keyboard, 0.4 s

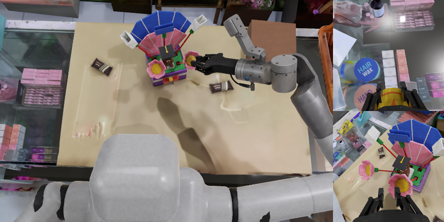R 84 766 400, -77 50 40, 61 36 71, 21. L -684 1025 202, 4 79 62, 100 0 -6, 35. Camera 1040, -1 95 31, 100 1 0

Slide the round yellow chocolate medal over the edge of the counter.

L> r13 s4 x1
